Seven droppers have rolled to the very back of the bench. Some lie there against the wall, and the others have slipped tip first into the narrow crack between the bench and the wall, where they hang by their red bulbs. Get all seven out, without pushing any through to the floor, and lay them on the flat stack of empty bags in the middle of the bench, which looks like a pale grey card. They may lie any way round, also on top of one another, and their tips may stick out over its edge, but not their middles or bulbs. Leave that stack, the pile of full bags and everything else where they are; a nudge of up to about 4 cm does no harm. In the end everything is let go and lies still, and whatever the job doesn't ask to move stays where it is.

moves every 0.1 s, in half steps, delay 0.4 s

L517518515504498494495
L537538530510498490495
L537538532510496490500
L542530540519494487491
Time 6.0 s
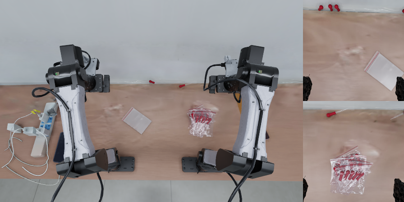C561 R571636344499589546600501499094 L440635345501587548600498501094

L542522550525492485491
L550534552527492483495
L540520548523492487500
L542518552525492485491
L543518558529490483491
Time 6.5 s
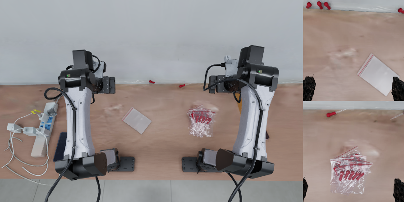C561 R571636344499589546600501499094 L446644349506587549600493501084

L551534558527490481495
L542520548525492485500
L542512554527492485491
L543512560529490483491
L549526562529490481495
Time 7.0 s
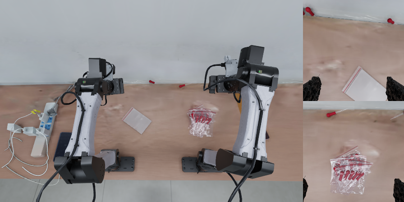C561 R571636344499589546600501499094 L455655356512582555599484503074

L538518552525490485500
L537520558525490485491
L543524564525490483491
L551538566525490483495
L540526554521490485500
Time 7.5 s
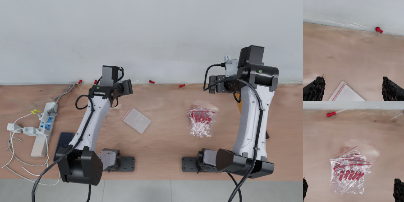C561 R571636344499589546600501499094 L465664363518576563597475503065

L539520556525490485491
L543516562529490483491
L553530565529490481495
L542524554523492483500
L539516556525490483492
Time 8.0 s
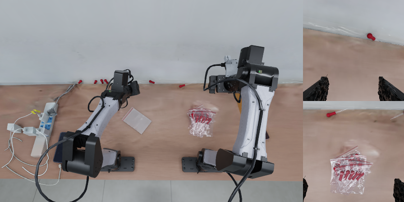C561 R571636344499589546600501499094 L473674370522569569594467503055

L541512562529490481492
L551526564529490481495
L538522548523492485500
L532516550523492485500
L526508553523492485500
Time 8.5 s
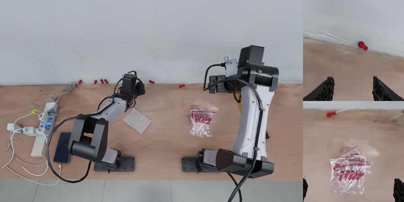C561 R571636344499589546600501499094 L482683379525561575591459503043

L528516553521492487500
L524512545516494491500
L520496545518496491500
L516484547518496493500
L516482545518496493500
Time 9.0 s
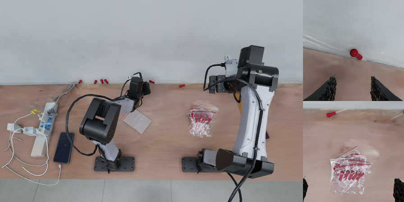C561 R571636344499589546600501499094 L489693386527555579588453502041

L514484541514496495500
L512486535514496495500
L510488533512496495500
L510488533512498495500
L512490533510498496500
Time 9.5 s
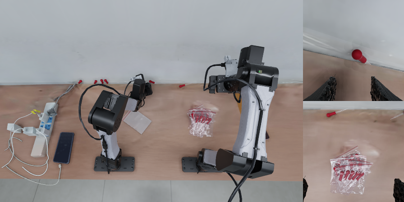C561 R571636344499589546600501499094 L491700390527552581588452502041

L511486531510498496500
L509482524510498496500
L507480520510498496500
L507480520510498496500
L507482520510498496500
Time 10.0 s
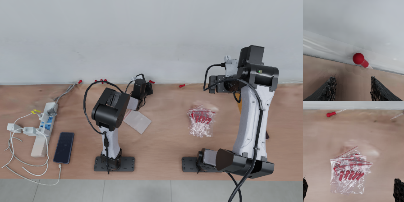C561 R571636344499589546600501499094 L492702393527551581587451502041

L507482518510498496500
L507484518508498496500
L507484518508498496500
L507484516508498496500
L507484518508498496500
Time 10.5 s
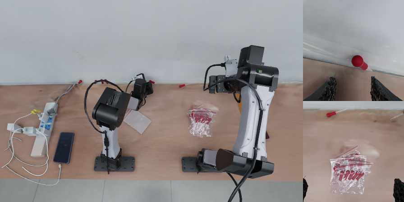C561 R571636344499589546600501499094 L492702394527551582587451501041

L507484516508498496500
L507484516508498496500
L507484518508498496500
L507484516508498496500
L507484516508498496500
L507484516508498496500
L507484516508498496500
L507484516508498496500
L505486516506498498500
L503488512506498498500
L502492506
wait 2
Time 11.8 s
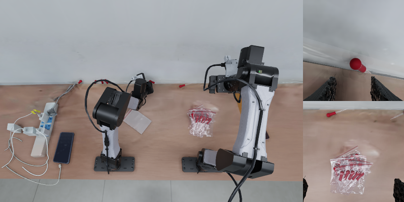C561 R571636344499589546600501499094 L493701395528549583587450501041

hold
hold
L508510510
L515520521
L519522527
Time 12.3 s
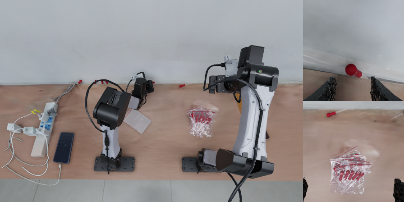C561 R571636344499589546600501499094 L493699396528547584586449500041

L517518529
L511510525
L507504522
L503502514
L504500510
L502498506
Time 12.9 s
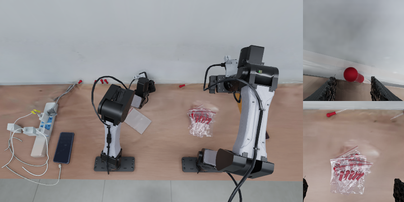C561 R571636344499589546600501499094 L496704400527548583587450500041

L500498506
L500498504
L500498504
L500498504500500500468
L500498502500500500468
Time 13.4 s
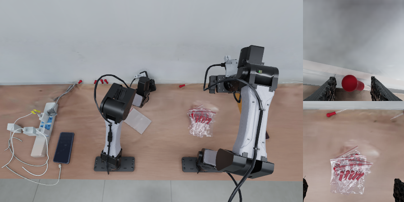C561 R571636344499589546600501499094 L497705402527547584586450500041

L500498502500500500485
L500502502498500502492
L500502502500500502492
L500502502498500502492
L498470498
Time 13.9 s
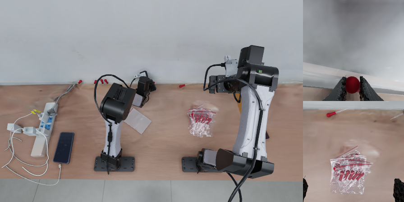C561 R571636344499589546600501499094 L497705402527547584586449500017

L498438496
L498394492
L499354488
L495368470490510510490
L488410451477518519490
L481470433465524528490
L478512419454530536490
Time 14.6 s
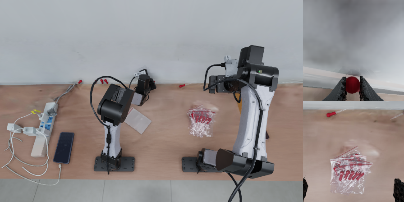C561 R571636344499589546600501499094 L497698402527547584586450500017

L476530413452534538490
L474522413452536536490
L472508413456536534490
L474498413458538532490
L474496409458538532490
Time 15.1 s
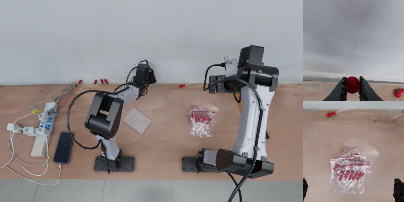C561 R571636344499589546600501499094 L497682396528558577591459497016

L470498407456536532490
L469500402454536532490
L469500400454536532490
L469504398452536532490
L469510394450536532490
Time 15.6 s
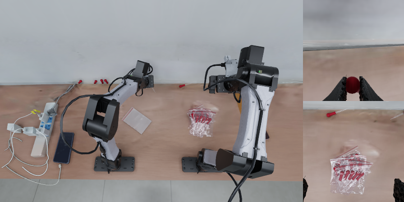C561 R571636344499589546600501499094 L493685385526579556596477488016

L467516392448536534490
L463524392446536536490
L465524390444536535490
L463520390446536538490
L461512390446534538490
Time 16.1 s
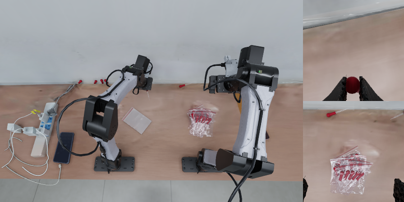C561 R571636344499589546600501499094 L489682375519591536596490475016

L457510388446534540490
L455512388446532540490
L451514384446532540490
L451520386450528536490
L451520394456524532490
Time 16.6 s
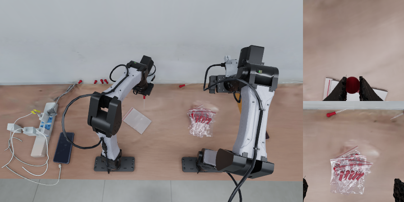C561 R571636344499589546600501499094 L487685364506599513591500458016

L451522400459520528490
L454518410463514522490
L458514418467512520490
L460512422467512518490
L462512422469512519490
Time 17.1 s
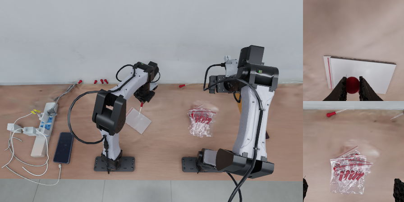C561 R571636344499589546600501499094 L485689353490599496583506444016

L463508426469510517490
L463506428471510517490
L465504430471508517490
L463506430471508517490
L465504432471508515490
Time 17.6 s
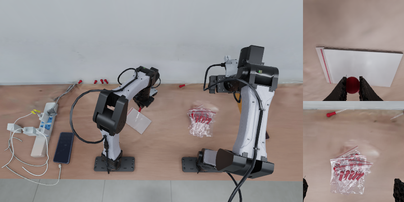C561 R571636344499589546600501499094 L482693347484598490580507440016

L465500436473506515490
L469496442475506513490
L469494444475506513490
L469494444475506513490
L469494444475506511490
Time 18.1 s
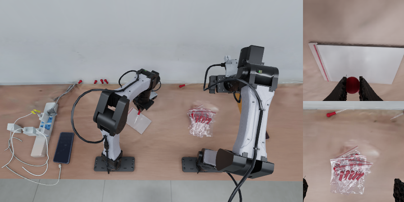C561 R571636344499589546600501499094 L481695344481597487578507438016

L469494444475504511490
L469494444475504511490
L469494444475504511490
L471494445475504511490
L471494445475504511490
L469494444475504511490
L469494444475504511490
L471494445475504511490
L471494445475504511490
L471494445475504511490
L469494444477504511490
L471494445477504511490
L472492449477504511490
L474488455480502509490
L476488455482502509490
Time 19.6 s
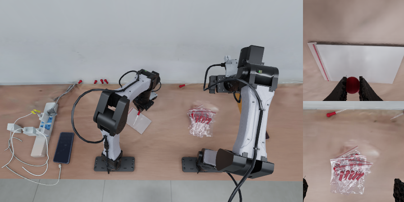C561 R571636344499589546600501499094 L481695344480597487577507437016

L476488455482502509490
L476488455482502509490
L476488455482502509490
L476488455482502509490
L478486459482502509490
L482486467486502507490
L487488475490502506490
L489490481492502504490
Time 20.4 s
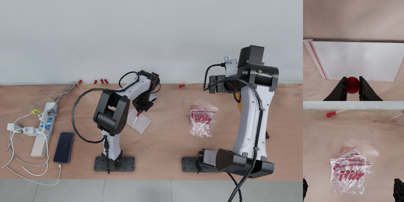C561 R571636344499589546600501499094 L480696342479596484577506436016

L491490484494502504490
L491490484494500504490
L491490484494500504490
L489506483488502507490
L487522481481502511490
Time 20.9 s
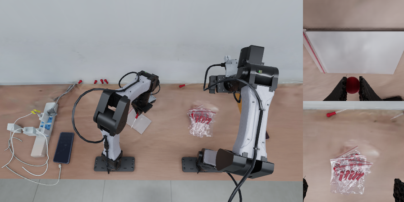C561 R571636344499589546600501499094 L479695339477595480576505436016

L485540479475504515490
L483554477471504519490
L485552481477504517490
L489544485483504511490
L490526490492502508490
L494518494494502504490
L494512496496502504514
L494510496496502504510
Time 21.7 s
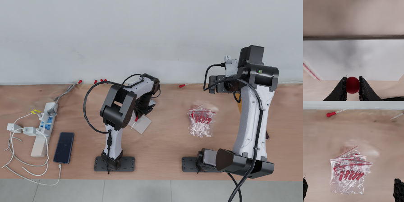C561 R571636344499589546600501499094 L477703337470591470575503434016

L494508494494500504507
L494508494494500504500
L494508494494500504500
L494508494494500504500
L494480494504498500500
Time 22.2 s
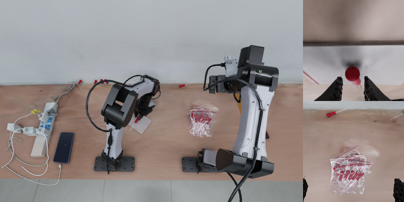C561 R571636344499589546600501499094 L477705337469590470575503434026

L496454496514494497500
L492424500527490489500
L490398510541484484500
L475412523547480482500
L462440532547478484500
L446478548545476484500
L441498563547478482500
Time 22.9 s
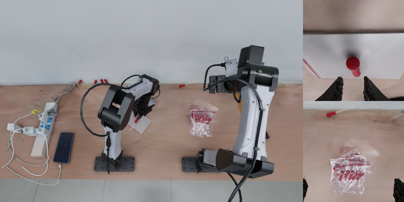C561 R571636344499589546600501499094 L477700336473593476575505434026

L444504577553480480500
L448500588559484479500
L452496594563486479500
L451494600563488477500
L453490602565488477500
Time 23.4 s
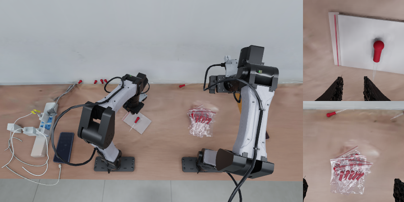C561 R571636344499589546600501499094 L468692340484599498584512447026

L455488604565490475500
L457482606569490475500
L457476610571492473500
L457472612573492475500
L457464616575492475500
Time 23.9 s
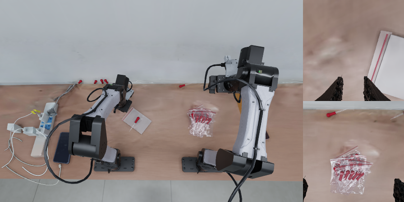C561 R571636344499589546600501499094 L454696350491597523591517463026

L457460616575492475500
L452458618577492478500
L451464614575492477500
L449462610575492479500
L447454612577490480500
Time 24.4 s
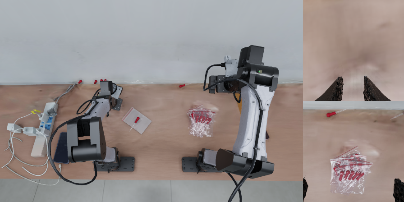C561 R571636344499589546600501499094 L443700361498587549597514479026

L443444611579488480500
L449448612575490481500
L459450604567494485500
L469448597559496489500
L476436583552498494500
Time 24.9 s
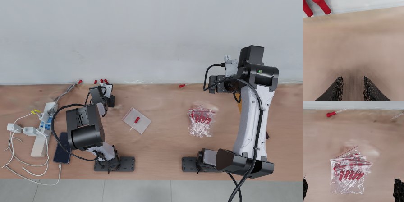C561 R571636344499589546600501499094 L432705374501569572599507492026

L481444573542498496500
L483450563534500498500
L485456559530502497500
L489460554526502499500
L494464548524502499500
